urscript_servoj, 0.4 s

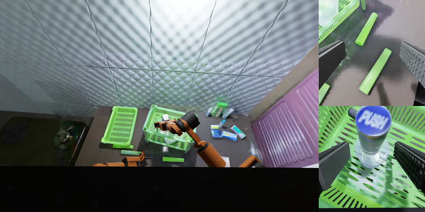R joints 123 -96 -129 -83 0 80 29, 474 -26 192, 56 13 -82, 22 -98 0, 61. L joints -67 -80 146 -118 1 56 20, 239 29 136, 22 -64 -74, -94 -33 0, 71. Torso joints 197. Base. Camera 57 -1 944, 59 0 -81, 1 -100 0
servoj([2.1383, -1.6671, -2.2583, -1.4457, 0.0059, 1.4015, 0.5049]) # right
rq_move(42) # right
servoj([-1.1698, -1.4031, 2.5562, -2.0578, 0.0132, 0.9835, 0.3510]) # left
rq_move(5) # left
set_torso([0.197])
set_base([0.000, 0.000, 0.0000])

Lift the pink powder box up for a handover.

servoj([2.1281, -1.6631, -2.2543, -1.5425, 0.0032, 1.4864, 0.5005]) # right
rq_move(37) # right
rq_move(0) # left
set_base([0.000, 0.000, -0.0002])
